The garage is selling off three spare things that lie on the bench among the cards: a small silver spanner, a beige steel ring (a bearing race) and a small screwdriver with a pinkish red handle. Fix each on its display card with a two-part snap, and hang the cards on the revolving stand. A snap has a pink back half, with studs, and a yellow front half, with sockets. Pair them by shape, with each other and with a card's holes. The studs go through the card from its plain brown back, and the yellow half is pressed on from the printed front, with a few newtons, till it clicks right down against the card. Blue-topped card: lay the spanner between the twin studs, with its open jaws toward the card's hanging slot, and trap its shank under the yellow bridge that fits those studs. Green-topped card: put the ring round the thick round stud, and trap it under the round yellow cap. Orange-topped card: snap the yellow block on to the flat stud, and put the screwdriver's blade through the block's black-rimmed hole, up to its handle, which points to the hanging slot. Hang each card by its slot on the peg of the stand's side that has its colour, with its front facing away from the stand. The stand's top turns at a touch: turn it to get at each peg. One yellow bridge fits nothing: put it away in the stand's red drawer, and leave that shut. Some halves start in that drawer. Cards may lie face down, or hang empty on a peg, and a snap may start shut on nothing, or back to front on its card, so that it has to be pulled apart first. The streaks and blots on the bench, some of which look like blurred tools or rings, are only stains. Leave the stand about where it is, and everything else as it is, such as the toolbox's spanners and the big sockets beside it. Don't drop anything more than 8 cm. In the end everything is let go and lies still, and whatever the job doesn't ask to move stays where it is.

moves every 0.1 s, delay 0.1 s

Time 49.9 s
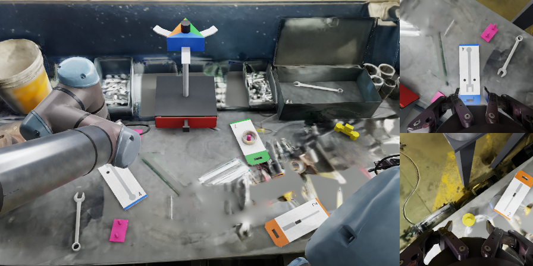C555 R622702326500600500414500552087 L445703372500600499420500440064

L501508501500500500515
L501513501500500500515
L500517501500500500518
L500519501500500500517
L500520500500500500509
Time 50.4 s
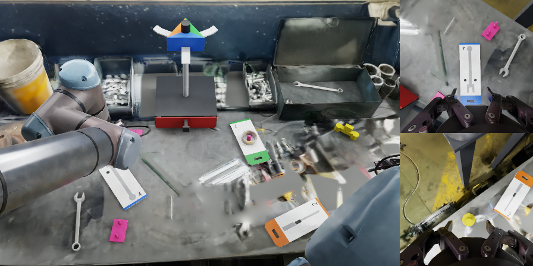C555 R622702326500600500414500552087 L445706372500600500420500440078

L500520500500500500508
L500516500
L500516500
L500515500
L500513499
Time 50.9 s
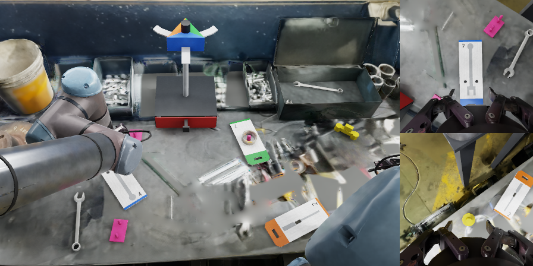C555 R622702326500600500414500552087 L445711372500600500420500440087

L500513499
L500513499
L500511499
L500509500
L500507500
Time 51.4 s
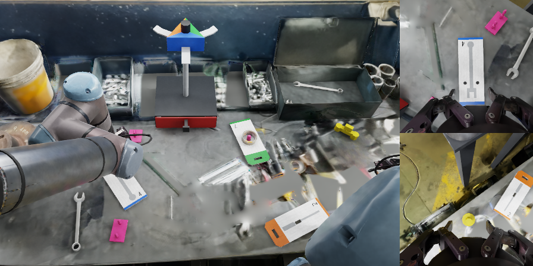C555 R622702326500600500414500552087 L445714372500600500420500440087

L500505500
L500504499
L500503499
L500502499
L500502499500500500476
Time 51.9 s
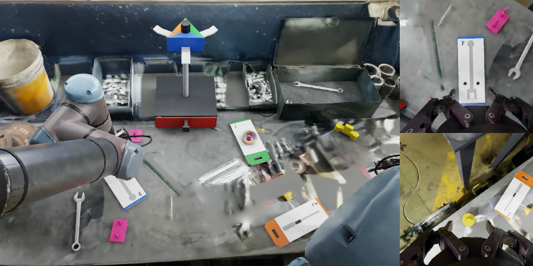C555 R622702326500600500414500552087 L445715372500600500420500440087

L500501500500500500476
L500500500500500500476
L500500500
L500500500500500500490
L500500500500500500494
